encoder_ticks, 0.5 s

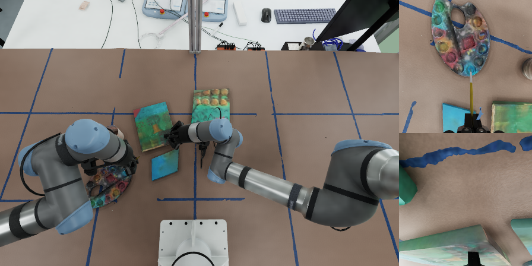R joints 26 -35 45 -7 107 187, 465 122 34, 14 73 -66, -98 19 0, 0. L joints -28 -108 -117 -91 -109 -180, 336 227 127, 2 -4 -100, 94 33 0, 5. Camera 194 -4 829, 34 -2 -94, -1 -100 2
2347,1649,2556,1973,3267,4176,0,1724,821,716,1011,811,-6,5

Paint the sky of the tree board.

2346,1650,2552,1971,3267,4174,0,1718,826,700,1026,807,-2,0
